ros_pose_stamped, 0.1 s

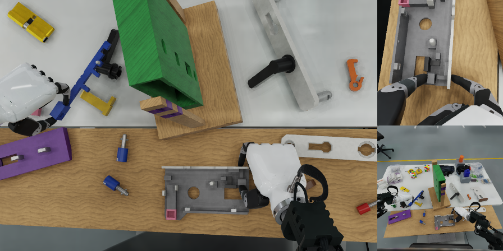R 290 -81 24, -20 49 -85, 98 18 -12, 32, tips -3 109 205, -4 162 211, -13 120 143, -34 125 144, -52 130 146. L 366 257 65, -13 -15 -98, 86 -51 -3, 31, tips 11 110 206, 12 161 211, 20 119 144, 41 125 145, 59 131 146. Camera 317 -162 859, 6 22 -97, 12 -97 -21
right_pose: {position: {x: 0.2897, y: -0.0811, z: 0.0238}, orientation: {x: -0.626, y: -0.729, z: -0.126, w: 0.245}}
right_gripper: {position: 0.0324}
right_thumb: {thumb_x: -0.0028, thumb_y: 0.1092, thumb_z: 0.2046}
right_index: {index_x: -0.0040, index_y: 0.1620, index_z: 0.2110}
right_middle: {middle_x: -0.0128, middle_y: 0.1202, middle_z: 0.1434}
right_ring: {ring_x: -0.0338, ring_y: 0.1245, ring_z: 0.1444}
right_little: {little_x: -0.0519, little_y: 0.1304, little_z: 0.1462}
left_pose: {position: {x: 0.3664, y: 0.2566, z: 0.0655}, orientation: {x: 0.864, y: 0.493, z: -0.094, w: 0.036}}
left_gripper: {position: 0.0308}
left_thumb: {thumb_x: 0.0106, thumb_y: 0.1097, thumb_z: 0.2063}
left_index: {index_x: 0.0123, index_y: 0.1610, index_z: 0.2114}
left_middle: {middle_x: 0.0202, middle_y: 0.1193, middle_z: 0.1438}
left_ring: {ring_x: 0.0406, ring_y: 0.1254, ring_z: 0.1449}
left_little: {little_x: 0.0585, little_y: 0.1307, little_z: 0.1456}

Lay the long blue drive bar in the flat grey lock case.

right_pose: {position: {x: 0.2987, y: -0.0846, z: 0.0239}, orientation: {x: -0.591, y: -0.760, z: -0.113, w: 0.245}}
right_gripper: {position: 0.0000}
right_thumb: {thumb_x: -0.0028, thumb_y: 0.1091, thumb_z: 0.2046}
left_pose: {position: {x: 0.3381, y: 0.2368, z: 0.0725}, orientation: {x: 0.879, y: 0.465, z: -0.097, w: 0.046}}
left_gripper: {position: 0.0000}
left_thumb: {thumb_x: 0.0105, thumb_y: 0.1091, thumb_z: 0.2064}
left_index: {index_x: 0.0123, index_y: 0.1612, index_z: 0.2115}
